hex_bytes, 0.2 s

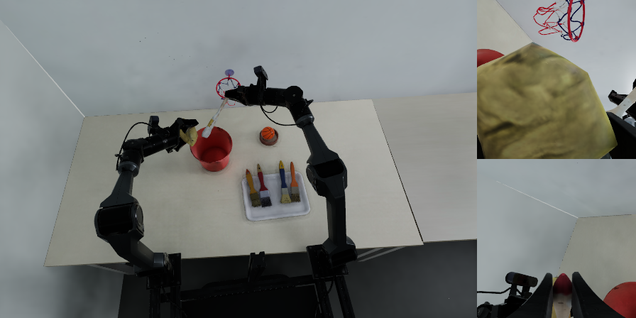R -43 728 639, -93 24 29, 34 87 37, 14. L -189 813 547, 68 41 61, 41 -90 14, 85. Camera 1071, -2 88 47, 100 2 0

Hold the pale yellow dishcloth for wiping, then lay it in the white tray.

7BA7EF87475A7F6710FFF76883966B7FF80B7F74B9
